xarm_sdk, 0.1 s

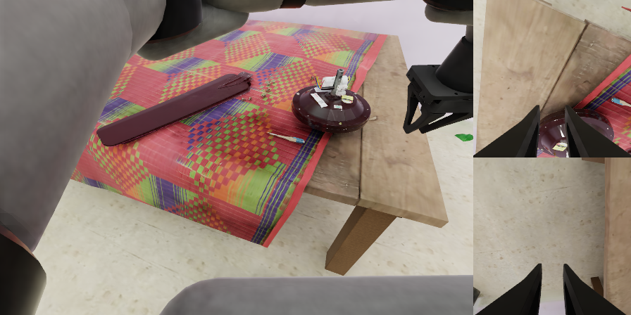R 376 -455 148, 8 -5 -100, 56 83 0, 19. L 367 -231 145, 17 0 -99, 0 100 0, 22. Base. Camera 66 59 384, 70 1 -71, 0 -100 -2
right.set_servo_cartesian([375.9, -454.7, 147.7, -180.0, 5.4, 146.2])
right.set_gripper_position(177)
left.set_servo_cartesian([367.3, -230.9, 145.0, 179.9, 9.7, -180.0])
left.set_gripper_position(210)
base.move(0.0, 0.0, 0.0)

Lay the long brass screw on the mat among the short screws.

right.set_servo_cartesian([376.1, -454.6, 147.9, -180.0, 5.5, 146.2])
right.set_gripper_position(191)
left.set_servo_cartesian([367.2, -231.0, 144.9, 179.9, 9.6, -180.1])
left.set_gripper_position(217)
base.move(8.9, 3.8, -0.1)
